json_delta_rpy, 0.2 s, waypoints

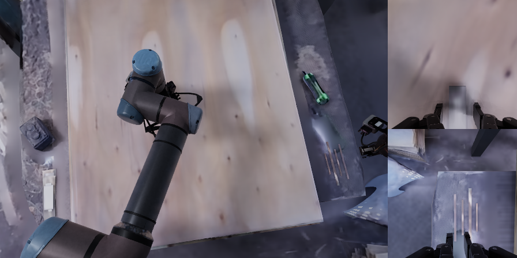R 501 -570 164, 0 0 -100, 0 100 0, 18. L 789 88 107, 0 0 -100, -43 91 0, 46. Camera 392 17 1141, 26 -4 -96, -14 -99 0

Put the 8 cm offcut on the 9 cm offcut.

{"right": {"position": {"x": -0.1, "y": 0.0, "z": 0.0}, "rotation": {"roll": -0.1, "pitch": -0.1, "yaw": -0.1}}, "left": {"position": {"x": 0.3, "y": 0.8, "z": -2.0}, "rotation": {"roll": 0.1, "pitch": 0.0, "yaw": 0.1}, "grip": 0.53}}
